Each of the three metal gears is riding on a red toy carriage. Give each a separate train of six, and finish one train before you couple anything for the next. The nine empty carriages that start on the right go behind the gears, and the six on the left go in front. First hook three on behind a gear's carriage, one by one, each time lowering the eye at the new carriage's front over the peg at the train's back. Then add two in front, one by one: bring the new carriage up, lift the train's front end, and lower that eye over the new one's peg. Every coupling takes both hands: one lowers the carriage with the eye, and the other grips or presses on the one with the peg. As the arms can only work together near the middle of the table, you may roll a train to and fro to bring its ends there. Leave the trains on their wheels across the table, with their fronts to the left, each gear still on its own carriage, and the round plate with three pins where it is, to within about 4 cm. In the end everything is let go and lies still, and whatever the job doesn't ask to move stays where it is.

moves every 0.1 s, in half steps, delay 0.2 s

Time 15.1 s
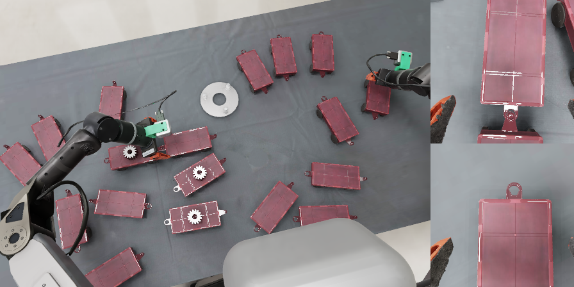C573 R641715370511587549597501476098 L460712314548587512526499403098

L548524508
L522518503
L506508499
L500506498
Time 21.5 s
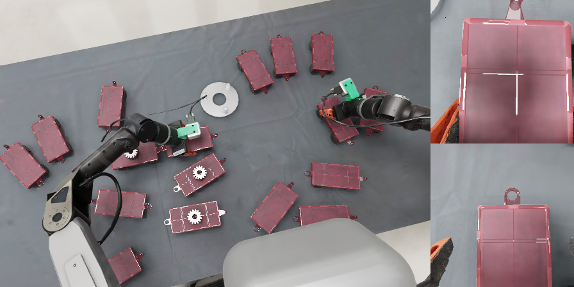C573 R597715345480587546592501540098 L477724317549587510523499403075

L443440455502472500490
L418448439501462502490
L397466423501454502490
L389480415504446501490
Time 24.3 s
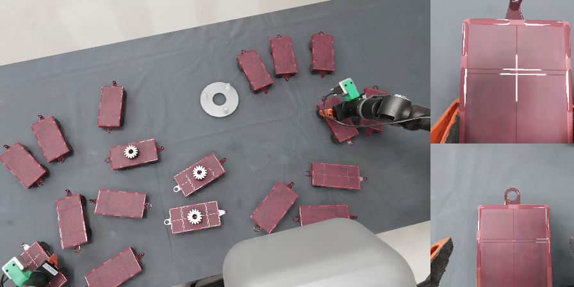C573 R597715345480587546592501540098 L371724221465587536571499570075

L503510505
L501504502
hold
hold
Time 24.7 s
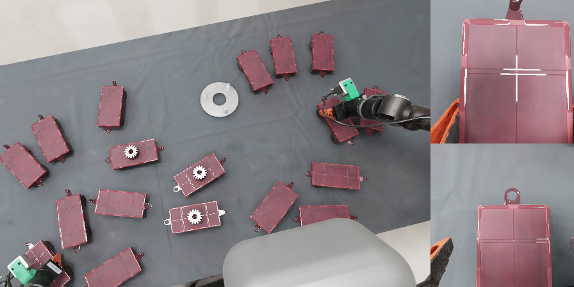C573 R597715345479587546592501540098 L372727221466587536572499570075

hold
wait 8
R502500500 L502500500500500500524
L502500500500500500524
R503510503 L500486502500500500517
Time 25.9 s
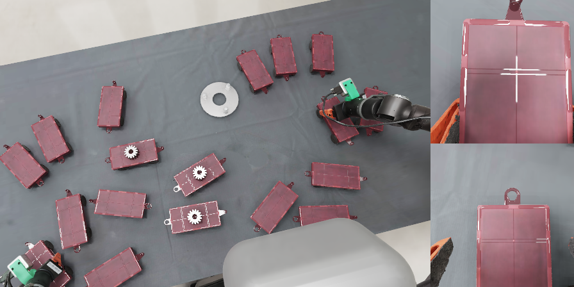C573 R597715345479587546592501540098 L372728221466587536572499569078

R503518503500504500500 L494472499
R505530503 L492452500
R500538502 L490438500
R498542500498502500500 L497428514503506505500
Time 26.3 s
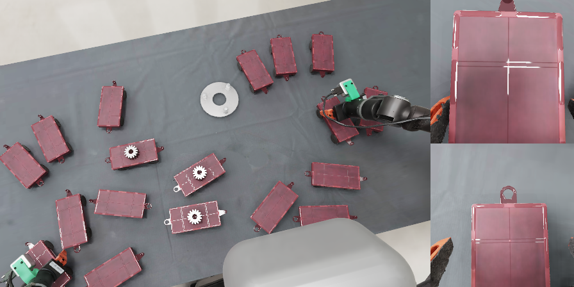C573 R598717345481587546592500539098 L374727221468588536572499569098

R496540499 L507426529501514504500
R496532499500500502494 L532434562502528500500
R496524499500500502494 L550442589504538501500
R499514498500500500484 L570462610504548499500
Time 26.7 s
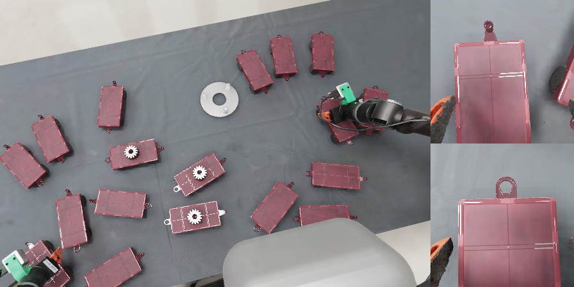C573 R598724346481587546592500538097 L376715226470587538579500562098

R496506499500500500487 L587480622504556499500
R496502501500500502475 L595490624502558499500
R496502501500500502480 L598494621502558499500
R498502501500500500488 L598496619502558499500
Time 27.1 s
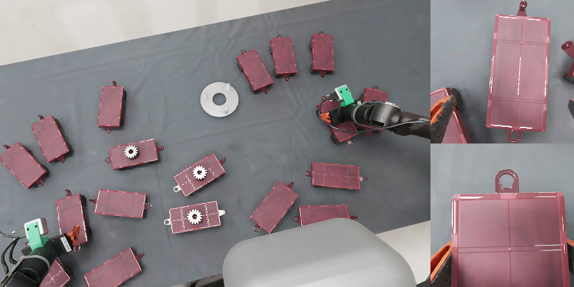C573 R598726346481587546592500538078 L390709246485587547596500529098

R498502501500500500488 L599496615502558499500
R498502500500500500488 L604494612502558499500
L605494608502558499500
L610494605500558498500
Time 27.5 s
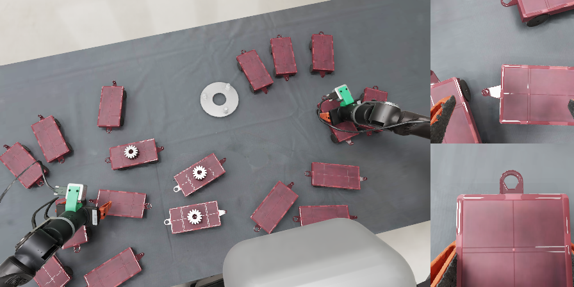C573 R598726346481587546592500538075 L407709266504587549600500492098

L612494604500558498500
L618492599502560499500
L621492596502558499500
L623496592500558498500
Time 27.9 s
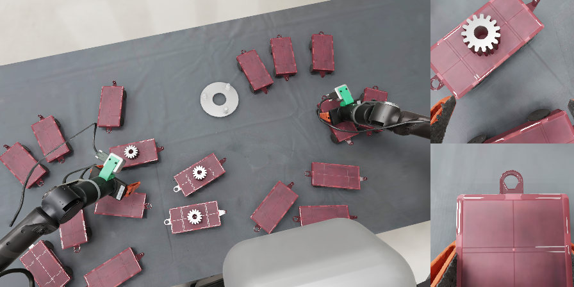C573 R598726346481587546592500538075 L431709288527587541585499447098

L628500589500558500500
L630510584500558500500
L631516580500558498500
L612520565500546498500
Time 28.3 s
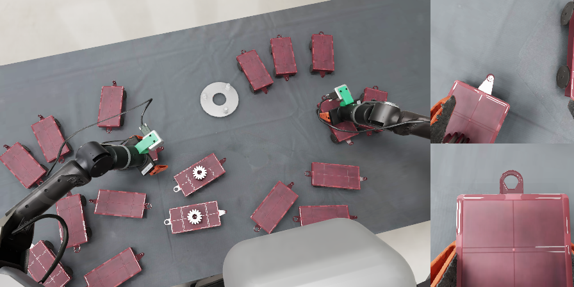C573 R598726346481586546592500538075 L455710304542587526555499417098

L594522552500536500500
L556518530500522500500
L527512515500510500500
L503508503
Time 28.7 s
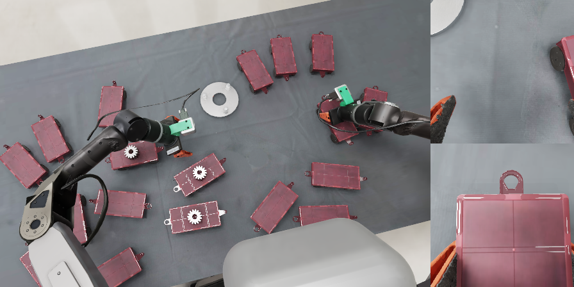C573 R598726346481586546592500538075 L475714316549586513527499404098

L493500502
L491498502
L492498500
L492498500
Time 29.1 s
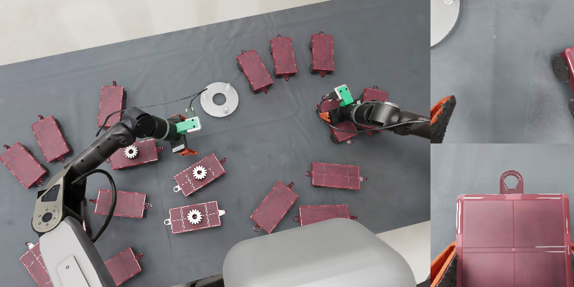C573 R598726346481586547592500538075 L478716317549586511524499403098

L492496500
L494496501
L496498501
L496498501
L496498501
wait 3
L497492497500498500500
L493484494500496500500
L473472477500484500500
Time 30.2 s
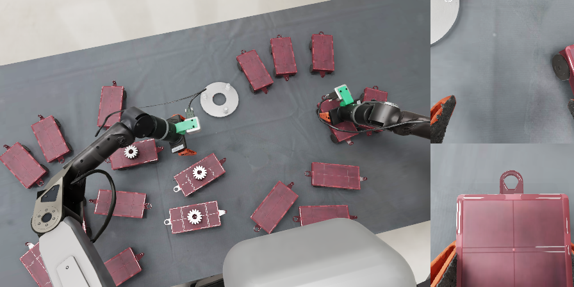C573 R598726346481586547592500538075 L477716317549586511524499403098

L455464464502474499500
L426470442505464497500
L409476428503454497500
L397488417502450499500
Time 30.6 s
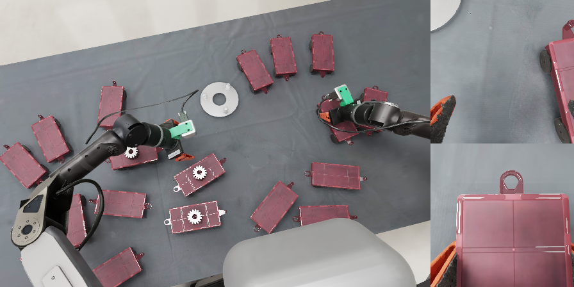C573 R598726346481586547592500538075 L473711311548586517536498407098

L396498413504448499500
L399504407505448497500
L399502407505448497500
L399500409504448499500
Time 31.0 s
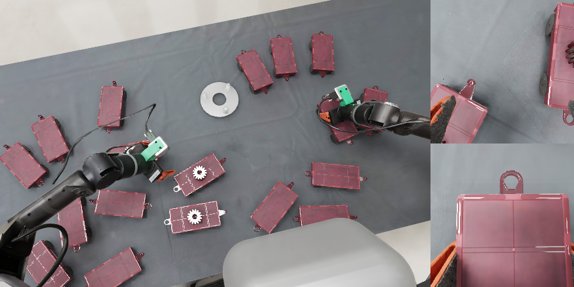C573 R598726346481586547592500538075 L457708298542585533563499423098

L401498410504448499500
L401498408504448499500
L401500408504448499500
L402500406504448501500
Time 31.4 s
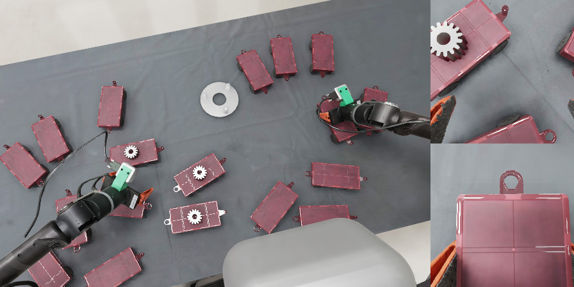C573 R598726346481586547592500538075 L436708279526583550590499456098

L402500406504448501500
L404498406504448501500
L404498406504448501500
L406498407503448503500
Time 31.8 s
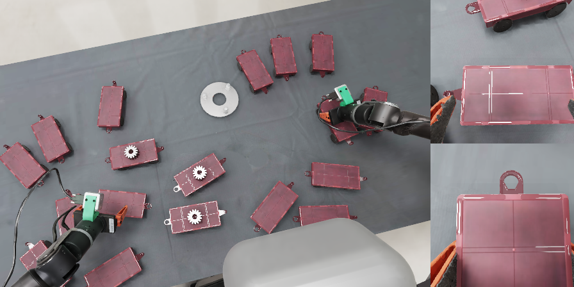C573 R598726346481586547592500538075 L417709261505581559600499493098

L406498405501450502500
L408502407501450502500
L404504406503448505500
L407514409503450505500
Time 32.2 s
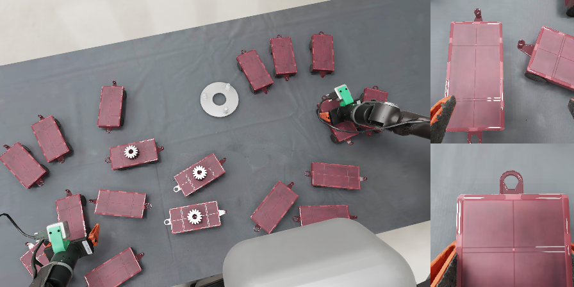C573 R598726346481586547592500538075 L401709246486579559597498526098

L409520410501452506500
L428526426499462506500
L444528445499472504500
L468524470500484502500
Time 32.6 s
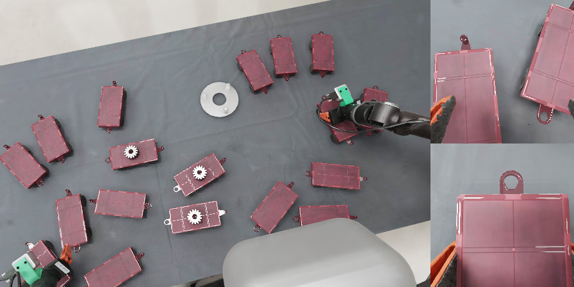C573 R598726346481586547592500538075 L381712226461577551578498562098

L487518486500492500500
L500512500
L502508500
L503504503
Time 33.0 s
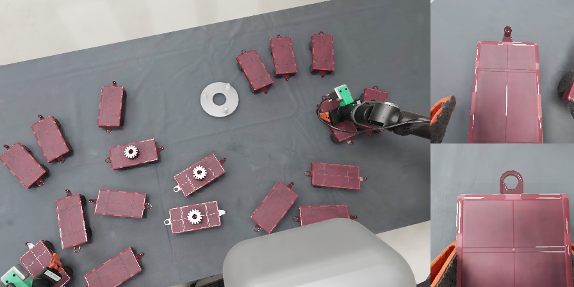C573 R598726346481586547592500538075 L374715220455577545570500571098

L503504503
L503504503
L503504503
hold
hold
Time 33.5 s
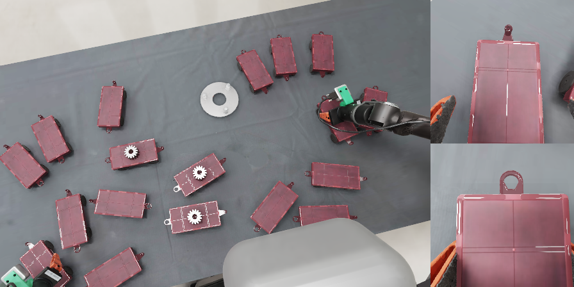C573 R598726346481586547592500538075 L374716220455577545570499571098

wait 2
L499506498
L499514496
L500526492
L500534492
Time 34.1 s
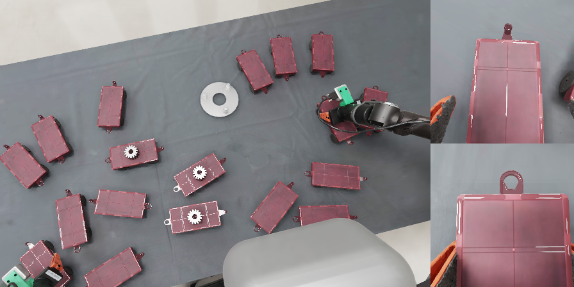C573 R598726346481586547592500538075 L374717219455577546570499571098

L502538492
L503540497500502500500
L502532499500502500494
L502524500500502500494
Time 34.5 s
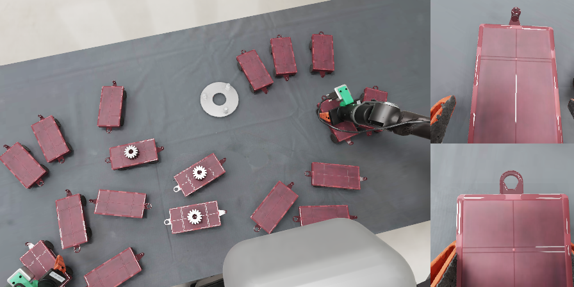C573 R598726346481586547592500538075 L374723218455577546570499571098

L502510500500502500484
L502504500500500500487
L500500500500500500474
L502502500500500500480
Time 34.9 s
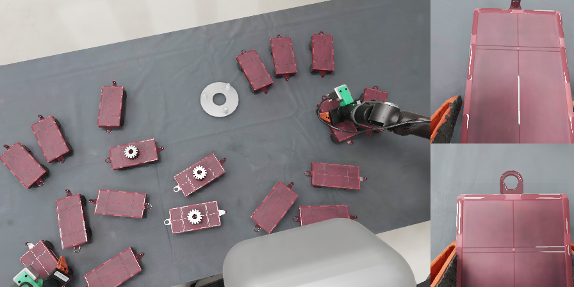C573 R598726346481586547592500538075 L374727218455576546571499570087

L502500500500500500487
L502500500500500498487
L502500500500500498487
hold
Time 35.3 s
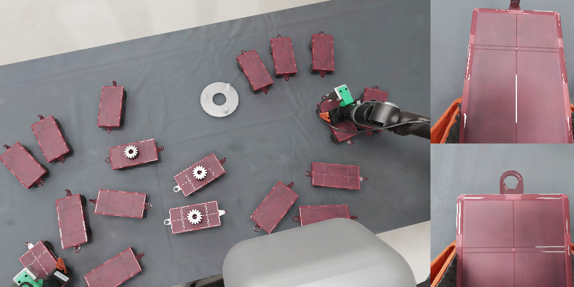C573 R598726346481586547592500538075 L374727218455576546571499570075

L500490500
L500482500
L500462500
L495442503
L505426514501510504490
L519420523501520504490
L551420545502538500490
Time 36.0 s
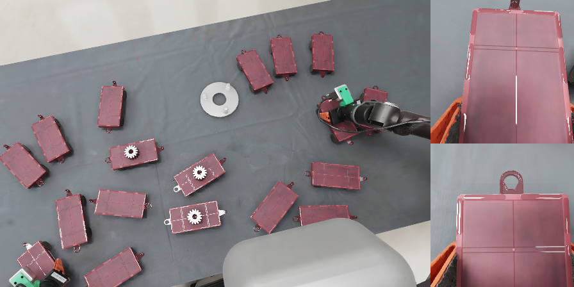C573 R598726346481586547592500538075 L376720218457577546572499569075

L571424563502552500490
L591436580504560501490
L600446587504562501490
L609466591503562497490
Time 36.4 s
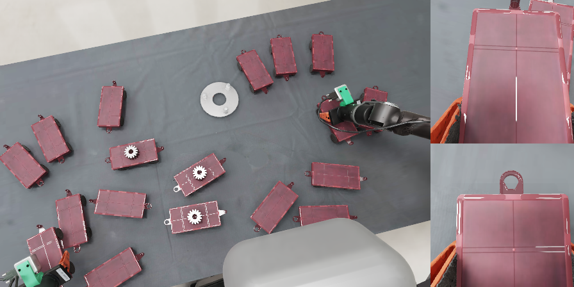C573 R598726346481586547592500538075 L386708226470578555588500548075

L614484596503562495490
L620494600505562495490
L622494600505560495490
L620494598503558497490
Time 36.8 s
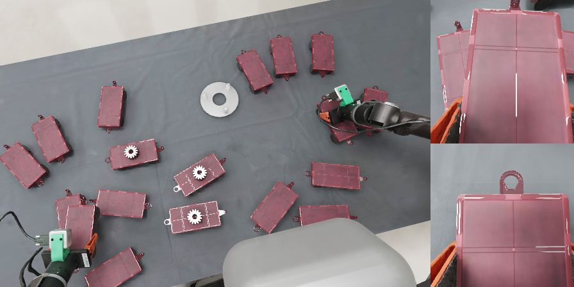C573 R598726346481586547592500538075 L405702242496578562600501505075

L618496599502556499490
L620496600503554497490
L622494598503552497490
L622494598503550497490
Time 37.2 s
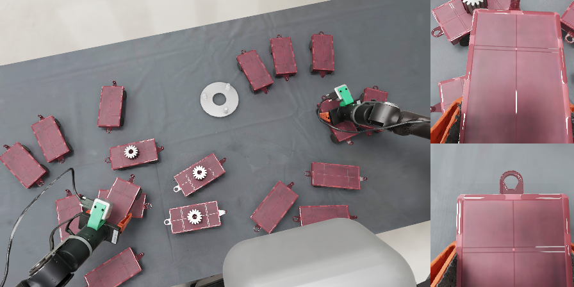C573 R598726346481586547592500538075 L428701260523578559593500464075

L623494596502548499490
L623494596502546499490
L624492597502544499490
L624492597500542498490
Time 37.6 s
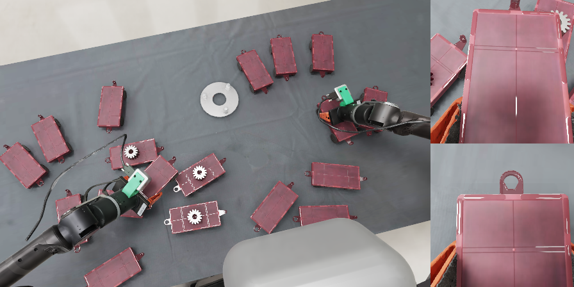C573 R598726346481586547592500538075 L453702280543578546573499432075

L625490595500540498490
L625494595502536499490
L627498593502534499490
L626510591500532498490
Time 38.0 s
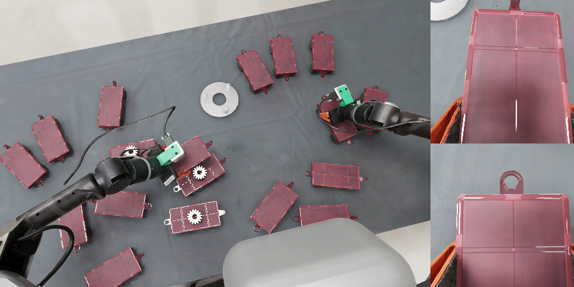C573 R598726346481586547592500538075 L475702297555578532551499414075

L627518593502528499490
L619532585500524498490
L614542573500522498490
L586550550499512498490
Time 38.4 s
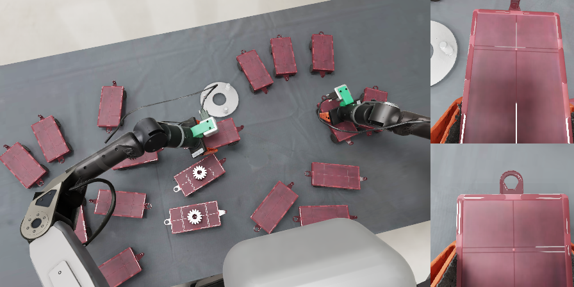C573 R598726346481586547592500538075 L494705314560577522535499406075

L564552532498506500490
L533552516
L513550507
L504544501
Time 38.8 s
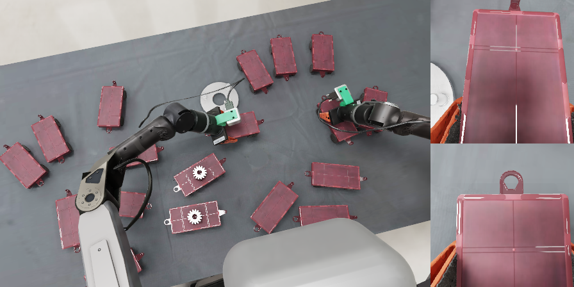C573 R598726346481586547592500538075 L511716325562577515525499403075

L501536504
L505524503
L507514504
L503506503
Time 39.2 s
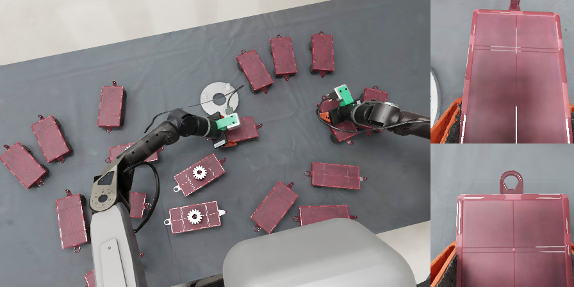C573 R598726346481586547592500538075 L511725325562577515525499403075

hold
hold
hold
hold
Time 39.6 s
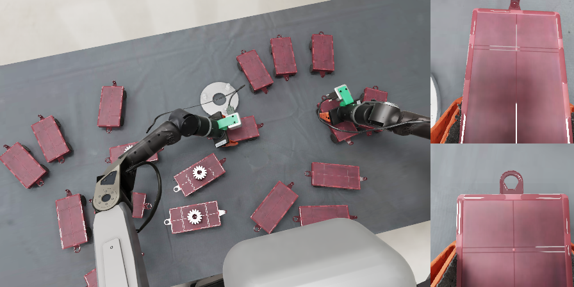C573 R598726346481586547592500538075 L512726326562577515525499403075

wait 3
R500498500500500500525 L498502500500500500516
R500498500500500500525 L498500500500500500516
R501484504500500500518 L498490500500500500511
R500470510 L500476502
R501452511 L484462498
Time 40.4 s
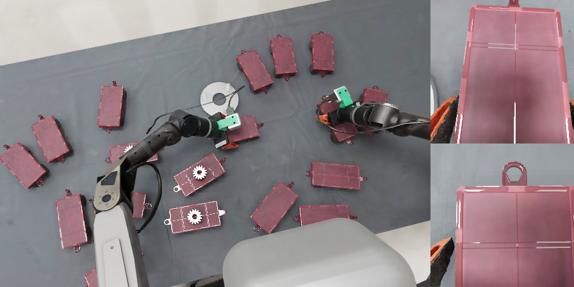C573 R598727345481587546592500538096 L512727326562577515525499403088

R501440511 L463448499
R490436516506494499500 L422446491501500506500
R476436521508488500500 L393450482500500508500
R435450523511472505494 L366464475498498508509
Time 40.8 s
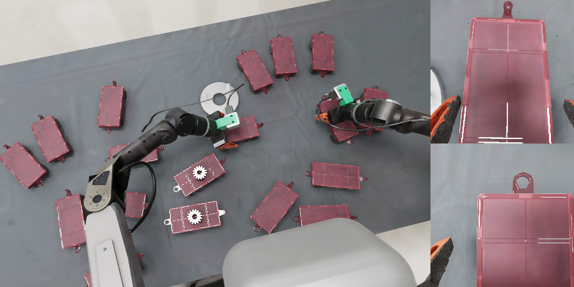C573 R595721344480588544592501540098 L509720324562577514523499403089

R401464525515458508494 L350478473498498508509
R368480519514448510500 L343490469498498510506
R355486514514444512500 L345494470498496510500
R351488502511442513500 L347492468500496510500
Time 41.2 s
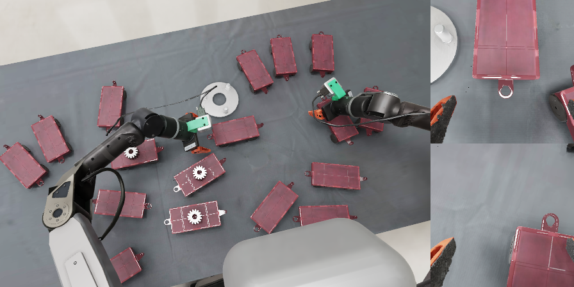C573 R583715347468584543580500560093 L485715318558580512522499403097

R353488495509442513500 L349492469500498510500
R356488483509442515500 L351492469498498508500
R355486477508442516500 L357492471498496508500
R358488465504442516500 L380492477498496508500
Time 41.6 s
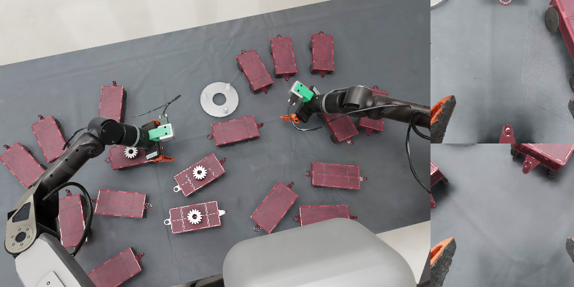C573 R556715345446578530549500587093 L457715311553584511521499402098

R358488457504444516500 L403492482499496506500
R361488447502444517500 L444492492
R367492438500444516500 L472492497
R390498444499454512500 L490490500
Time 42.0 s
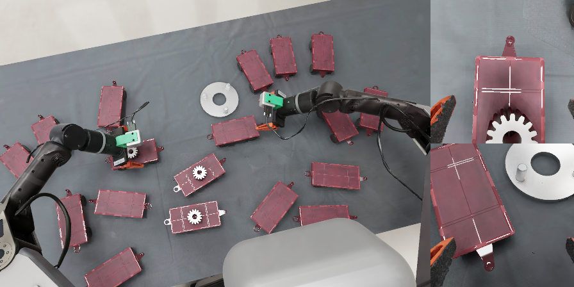C573 R530714337430571506509500600093 L435715307549587510523499403098

R410502449498464510500 L496492501
R445502466499478506500 L497492503
R469502482500488502500 L499492504
R490500498 L500492502
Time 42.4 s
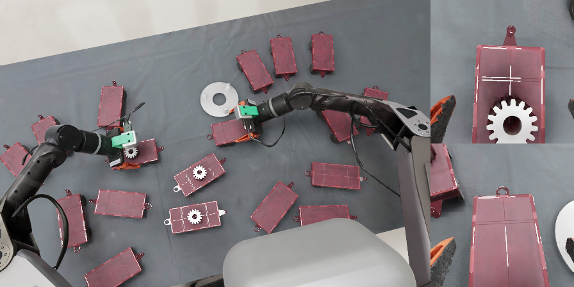C573 R511714326425564484479500598093 L433715306549587510523499403098

R499498506 L500492502
R501494504 L500494502
R503494505 L500496500
R502494507
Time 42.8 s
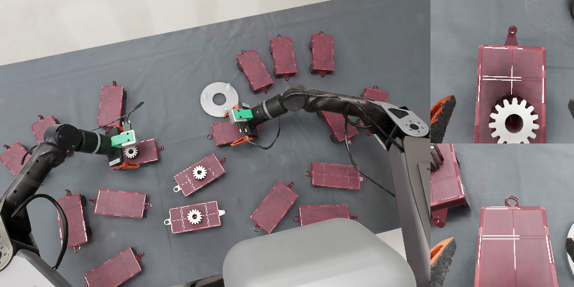C573 R508715324425564481476500597093 L433715307549587511523499403098

R502494507
R503496505
R501496504
R501496504
R501498504
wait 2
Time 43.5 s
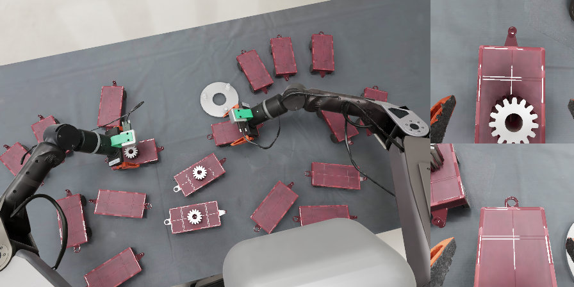C573 R508715324426564481476500597093 L433714307549587511523499403098

hold
R502506500 L500502500
R502512500 L498504500
R504526501500504500500 L498514500
R506538501 L498524500
R505544497 L500536500
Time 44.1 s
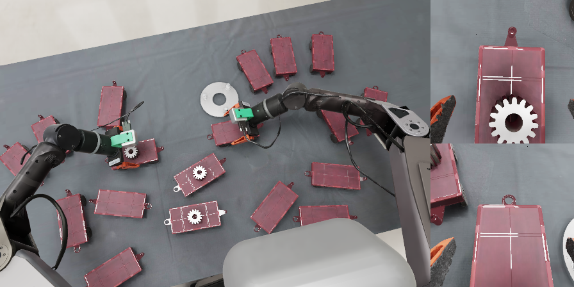C573 R509715325426564482476499597093 L433714307549587511523499403098

R503544497 L504546499
R496534493 L506546499
R494526492 L506544501
R493514494498500501488 L504534501500502500494
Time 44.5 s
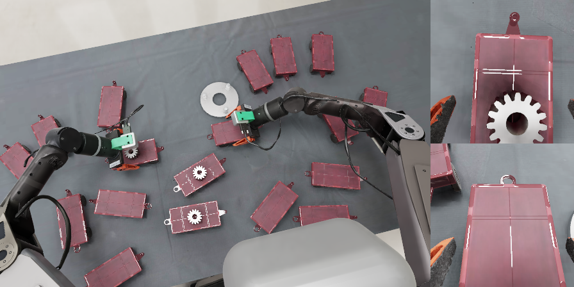C573 R511722326426565483477499597093 L432720306549587511523499403098

R495508497498502501488 L506526501500502500494
R495504497500502502474 L505514503500500500484
R495504495500500500480 L506510501500500500487
R497504495498500500487 L504508501500500500474
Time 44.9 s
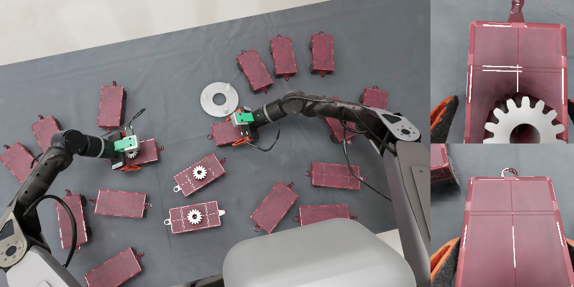C573 R510724326426565483477500597082 L432725306549587511523499403093

R497504495498500500488 L504508499500500500480
R497502495500500502488 L504508501500500500487
R497502495 L504506501500500500487
R500504498 L504506501500500500487
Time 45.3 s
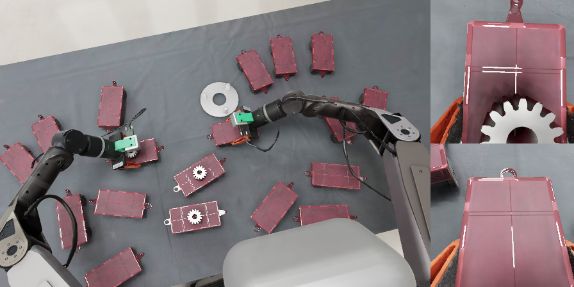C573 R510724326425564483477499597075 L432725307549587510523499403075

R501504496 L504506499
R501504496 L504506499
R500504498 L504506499
R501504496 L502506499
R500504498 L502506499
L502506499
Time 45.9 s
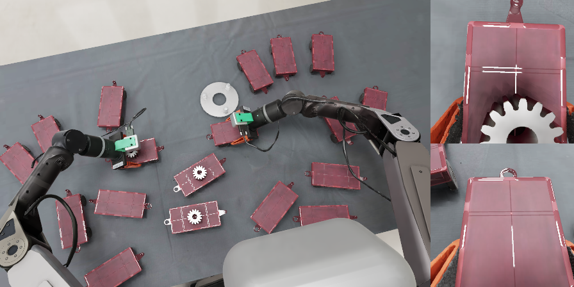C573 R510724326425564483478499597075 L432725307549587511523499403075

L500504498
L499504498
L497504497
L497504497
